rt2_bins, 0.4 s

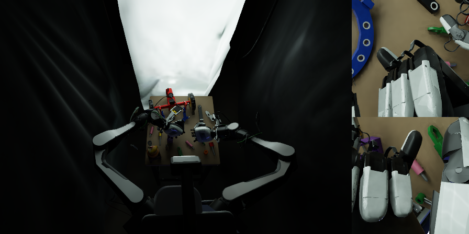R 426 -123 54, 10 -1 -99, 12 -99 2, 30, tips 49 97 61, 51 43 67, 27 74 -2, 39 71 -18, 48 69 -36. L 479 22 74, 61 -3 -79, -60 -68 -43, 30, tips 33 -107 65, 36 -41 72, 25 -74 9, 40 -72 -4, 57 -69 -15. Camera -100 38 1163, 49 -1 -87, 1 -100 1

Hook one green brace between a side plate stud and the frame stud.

0 98 161 129 125 113 140 161 128 128 128 128 128 128 128 128 128 128 128 128 128 128 128 120 151 147 128 129 128 184 128 128 128 128 128 128 128 128 128 128 128 128 128 128 128
